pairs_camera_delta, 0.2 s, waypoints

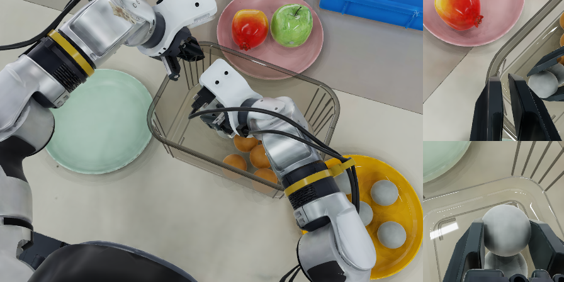R 0 -51 724, -55 -15 82, 64 -70 30, 33. L -17 -136 670, 56 10 82, 37 86 -35, 7. Camera 695, 0 -37 -93

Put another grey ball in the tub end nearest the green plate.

R: position x=+0 y=+0 z=+8 rotation rx=+0.3 ry=+1.2 rz=+0.0 grip=-10 | L: position x=+0 y=+0 z=+0 grip=-7
